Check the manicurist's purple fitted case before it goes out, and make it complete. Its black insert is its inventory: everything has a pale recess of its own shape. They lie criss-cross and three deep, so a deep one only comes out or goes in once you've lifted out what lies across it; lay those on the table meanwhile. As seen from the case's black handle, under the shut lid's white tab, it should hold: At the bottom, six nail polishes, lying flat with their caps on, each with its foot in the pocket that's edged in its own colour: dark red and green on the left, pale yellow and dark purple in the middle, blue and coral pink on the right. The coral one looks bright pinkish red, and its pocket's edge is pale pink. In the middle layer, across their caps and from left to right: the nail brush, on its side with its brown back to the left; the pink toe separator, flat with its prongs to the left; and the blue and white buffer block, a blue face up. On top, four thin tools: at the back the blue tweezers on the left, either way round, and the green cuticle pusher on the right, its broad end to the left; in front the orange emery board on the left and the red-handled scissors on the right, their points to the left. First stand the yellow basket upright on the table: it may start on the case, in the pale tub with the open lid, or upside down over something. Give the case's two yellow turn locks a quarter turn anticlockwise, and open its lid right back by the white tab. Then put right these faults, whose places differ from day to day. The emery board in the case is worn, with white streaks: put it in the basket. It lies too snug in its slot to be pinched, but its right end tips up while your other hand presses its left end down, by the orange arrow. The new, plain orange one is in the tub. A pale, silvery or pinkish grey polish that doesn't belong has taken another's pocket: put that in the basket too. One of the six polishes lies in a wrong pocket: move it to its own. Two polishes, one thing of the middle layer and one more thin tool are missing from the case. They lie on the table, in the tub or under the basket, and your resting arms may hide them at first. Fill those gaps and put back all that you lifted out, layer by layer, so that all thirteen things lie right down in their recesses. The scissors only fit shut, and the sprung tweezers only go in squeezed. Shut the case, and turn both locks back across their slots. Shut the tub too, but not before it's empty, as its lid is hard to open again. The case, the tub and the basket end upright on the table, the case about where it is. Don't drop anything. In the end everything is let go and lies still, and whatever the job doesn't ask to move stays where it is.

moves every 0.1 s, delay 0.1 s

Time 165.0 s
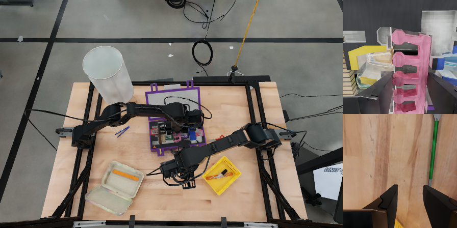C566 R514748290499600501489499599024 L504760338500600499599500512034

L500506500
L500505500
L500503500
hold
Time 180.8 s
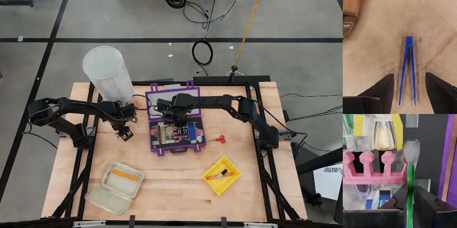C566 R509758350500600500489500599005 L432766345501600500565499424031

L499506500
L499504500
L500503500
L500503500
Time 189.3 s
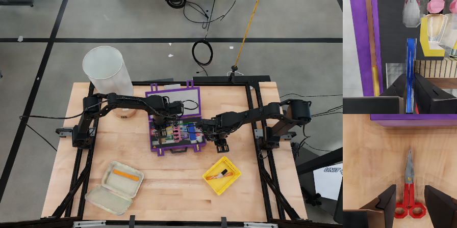C566 R557765331499600501489499599027 L484759348501600500513500401005

R501506500
R501504500
R501503500
R500503500
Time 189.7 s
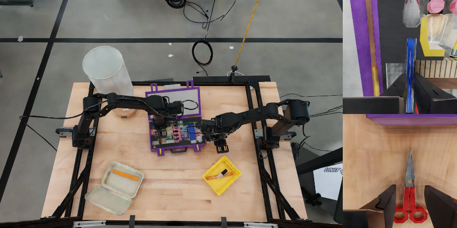C566 R557767331499600501489499599027 L484759348501600500513500401005

R500504499
R501504500
R502504500
R500500500
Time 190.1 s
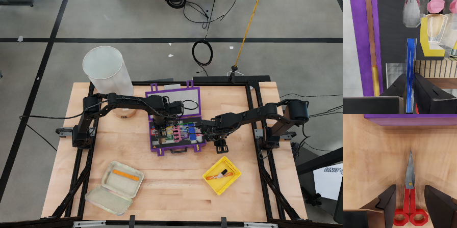C566 R557767331499600501489499599027 L484759348501600500513500401005

R500500500
R500500500
hold
hold
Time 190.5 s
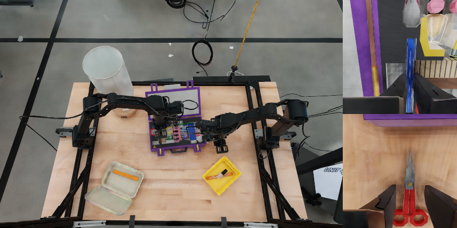C566 R557767331499600501489499599027 L484759348501600500513500401005

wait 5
R500500500500500501472 L500500500500500500515
R500500500500500501472 L499501500500500500515
R501500500500500500484 L500500500500500500512
R501500500500500500490
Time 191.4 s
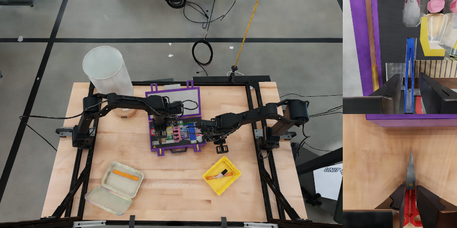C566 R557767331498600500489499599010 L484759348500600500513500401018

R501500500500500500490
R501500500500500499490
hold
R500493500
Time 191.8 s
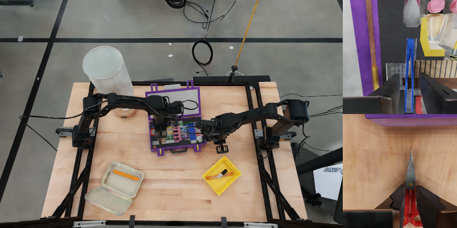C566 R557767331499600500489500599010 L484759349501600500513500401019

R500486500
R497474500
R496466500
R495463500
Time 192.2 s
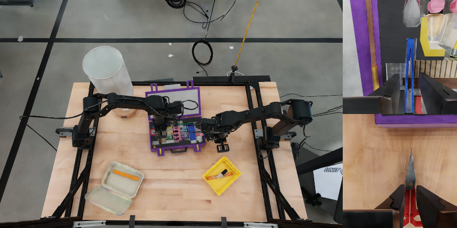C566 R556759331499600500490500599010 L484759349501600500513500401019

R497475500
R497475500 L499496500
R495469500 L499491500
R494462500 L500488500
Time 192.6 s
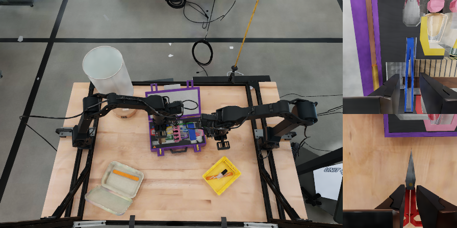C566 R554747331499600500490500599010 L484757348500600500513500401019

R497475500 L501490501
R497476499 L493494487500502499506
R497471499 L486495473500505500506
R495464500 L483496466500507500500
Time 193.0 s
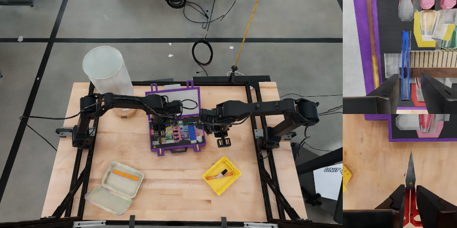C566 R552736331499600500489500599010 L481754344501600500510500400024

R497474500 L488497477500505500500
R491480499 L487499478500504500500
R486481499 L485499472500505500500
R484477499 L483500466499507500500
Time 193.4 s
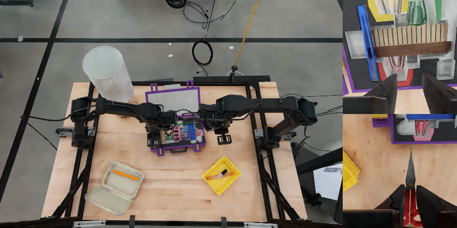C566 R549726331499600500489500599010 L475753333500600501502501400024

R489484500 L488500476499505500500
R483493499 L488500476500504500500
R475500498 L485500472500505500500
R470501498 L482501467500507500500
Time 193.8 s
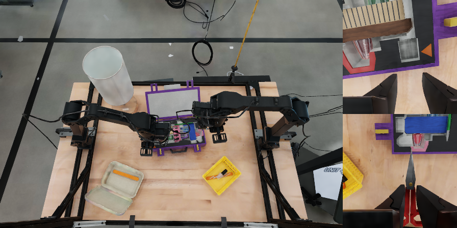C566 R541722330499600500489500599010 L470753322500600500495500400024

R478501499 L487500476500505500500
R486509500 L489500479500504500500
R488518500 L487500477500504500500
R488522499 L485500473499505500500
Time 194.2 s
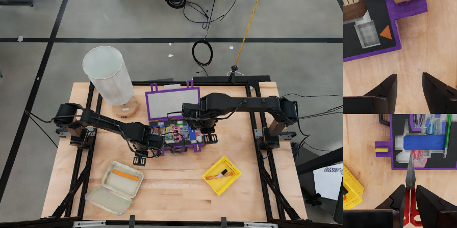C566 R534726330499600500489500599010 L464753313500600500487500401024

R488521499 L485500472499505500500
R491524500 L486500473500505500500
R492527500 L485500472500505500500
R493529499 L485499473500505500500
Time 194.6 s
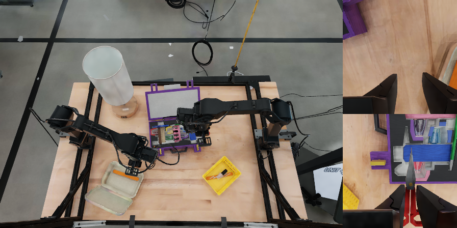C566 R530736330499600500489500599010 L458753302500600500480500402024

R493528500 L485500473499505500500
R496517500 L492500483499503500500
R497515500500499501490 L493502486500503500500
R496516500 L493503485500503500500
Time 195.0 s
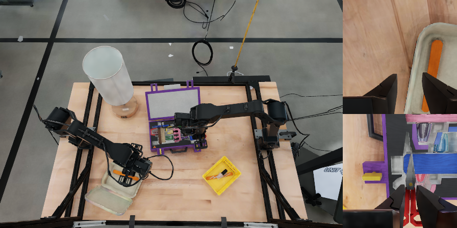C566 R529744330500600500489500599010 L454753294500600500476500403024

R496518499 L491504483500504500500
R496514500 L493504487
R497511500 L494503490500502500500
R498509500 L495503492
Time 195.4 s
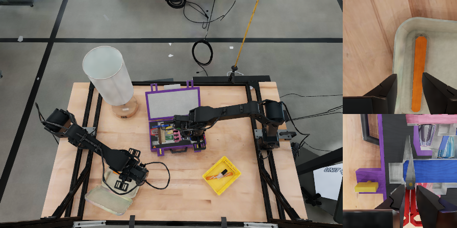C566 R527750330499600500489499599010 L451755289500600500472500404024

R499508500 L496502494500502500500
R499506500 L497502495
R499505500 L497502495
R499505500 L498502496
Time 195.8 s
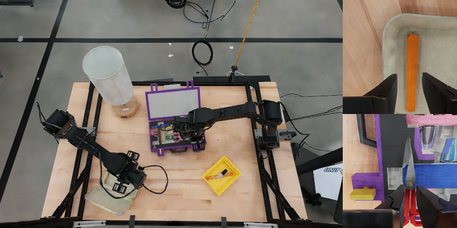C566 R527753330499600500489499599010 L450756287500600500470500405024

R499505500 L498501496500501500500
R499505499 L498501496
R499503499 L499500497
hold
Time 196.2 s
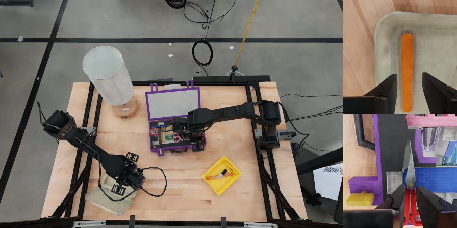C566 R526754330499600500489499599010 L449756285500600500469500405024

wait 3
R499501500
R498503499500501499490
R498503499
R498503499
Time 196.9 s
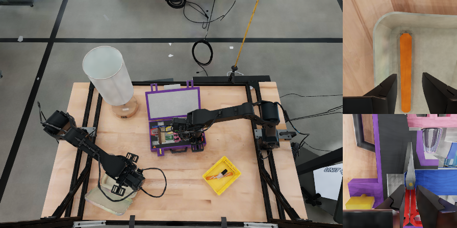C566 R526756329500600500490500599010 L449756285500600500469500405024

R499504500
R500505500
R500505500
R500505500
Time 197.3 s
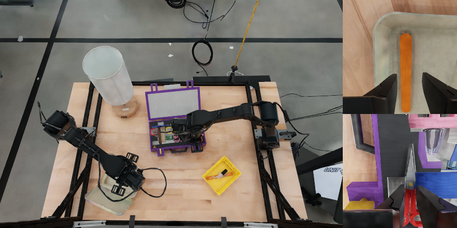C566 R526757329499600500490500599010 L449756285500600500469500405024

R500500500
R500500500
hold
hold
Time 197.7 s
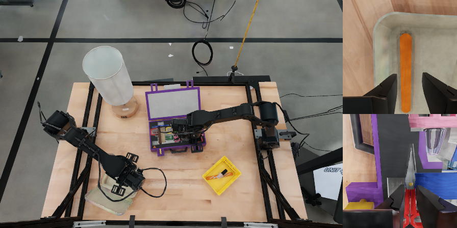C566 R526757329500600500490500599010 L449756285500600500469500405024

hold
R499499500
R500497500
R499497501
R498499500500500501490
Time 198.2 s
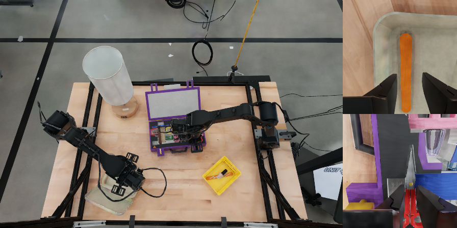C566 R525757329500600500490500599010 L449756285500600500469500405024

R498501500
R499504500
R500505500
R500503500
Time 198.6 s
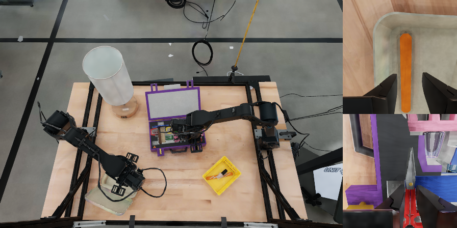C566 R525758329499600500490499599010 L449756285500600500469500405024

hold
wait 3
L500502500
L500504500
L500506501
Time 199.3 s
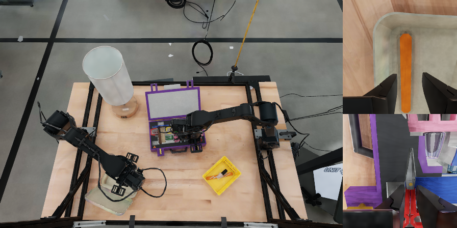C566 R525758329498600500490499599010 L449757285500600500469500405024

L500506501
L500506501
L499506500
L499506500
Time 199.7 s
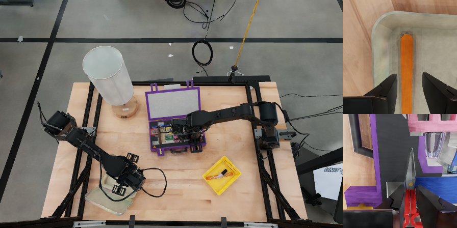C566 R525758329498600500490499599010 L449759285500600500469500405024

L500505500
L500505500
L499506501
L499506501499499500500
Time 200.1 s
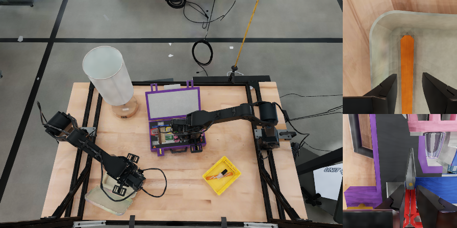C566 R525758329498600500490499599010 L449761285500600500469500405024

L500506500
L500506500
L500506500
L499506500
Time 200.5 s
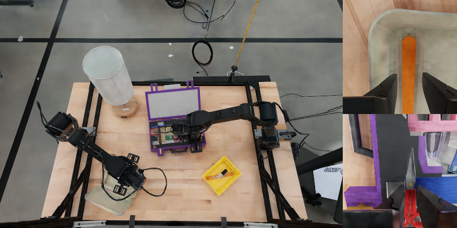C566 R525758329498600500490499599010 L449763285500600500470500405024

L499506500
L499505500
L500505500
L499506500
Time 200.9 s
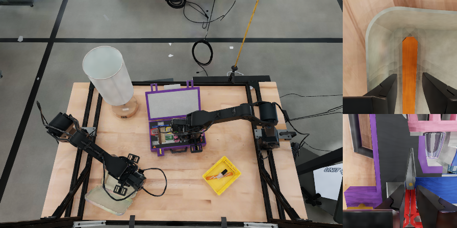C566 R525758329498600500490499599010 L449765285500600500470500405024

L500506500
L500504500
L500503500
L500503500
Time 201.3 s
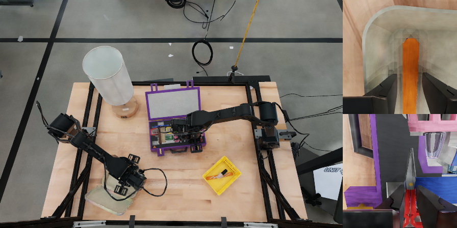C566 R525758329498600500490499599010 L449766286500600500470500405024

L500504500
L499504500
L500500500
L500500500
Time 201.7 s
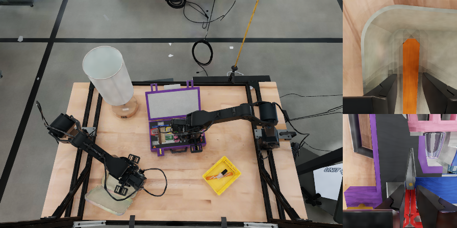C566 R525758329498600500490499599010 L449767286501600499470500405024

hold
hold
hold
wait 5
R500500500500500500514 L499500500500500500476
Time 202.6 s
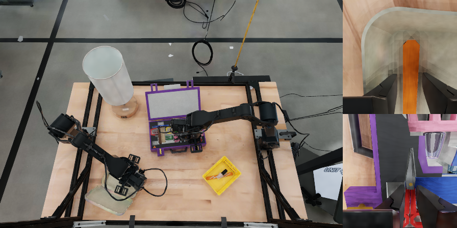C566 R525758329498600500490499599010 L450767285501600499470500405024

R500500500500500500511 L499500500500500500476
R500501500500500500509 L499501500500500500485
L499501500500500500486
L499501500500500500486
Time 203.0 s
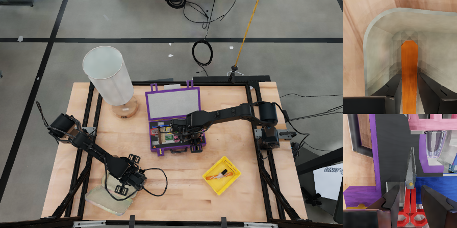C566 R525758329499600500490499599020 L450767286501600499470500404015

hold
R500494500 L499485500
R500489500 L498470500
R500487500 L499467500
R499491504498500505518 L505470506500498500490
R499494509495501510518 L512470512500495500490
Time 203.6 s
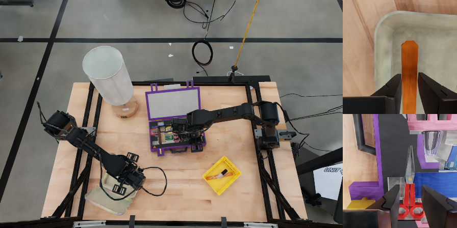C566 R525755330497600500490500600027 L450756286501600499471500404015

R500496510494502511511 L514470514500494500490
R500495510494502512500 L518478518500494500490
R500495510494502513500 L524485522500494499490
R499496510494502512500 L522490521500495500490
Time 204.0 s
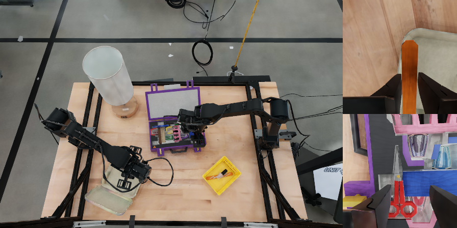C566 R525753334480598492493507599038 L458747293501600499480500402015

R500496509494501511500 L522495521500495500490
R500495509494501511500 L525498523500494500490
R500495509494501511500 L527499525500494500490
R499495510494502511500 L527498524500494500490
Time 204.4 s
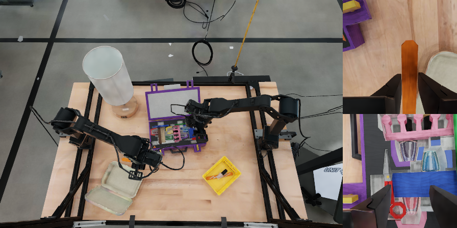C566 R525751338465592485494514599038 L468746302500600499488499401015

R500495510493502512500 L527499524500494500490
R500495509493501512500 L526499524500494500490
R500495509493501511500 L526499525500494500490
R500495510494501511500 L527498524500495500490
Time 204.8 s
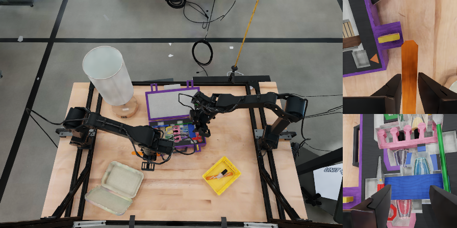C566 R525750342450584477493523597038 L478746311500600499496499400015

R500495510494501511500 L526498524501495500490
R500495510493501512500 L526501524501494499490
R500494510493501512500 L525504524500494500490
R500495509493501510500 L523504521500495500490
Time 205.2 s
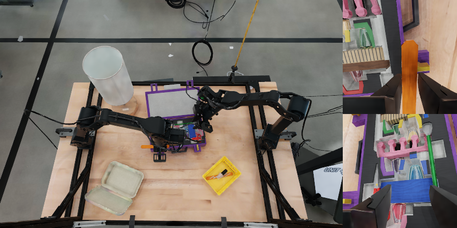C566 R526748346437572471491531595038 L489747321501600500504500400015

R500497505496501506500 L514502512500497500490
R500499502 L509507507500497500490
L508511506
L508512507500497500490
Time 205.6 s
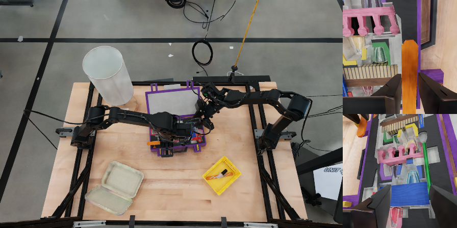C566 R526747347433567469490533594038 L494750325500600500508500400015

L507509506
L506507505
L504505503500499500490
L504504503
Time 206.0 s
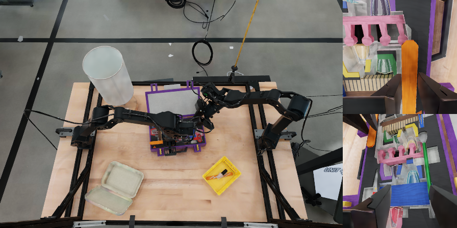C566 R526747347433567469490533594038 L496753327500600500510500401015

L503503502500498499490
L503503502
L502503502
L502503503
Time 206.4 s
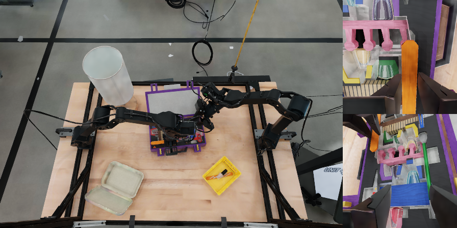C566 R526747347433567469490533594038 L497755327500600500512500401015

L502502502
hold
hold
hold
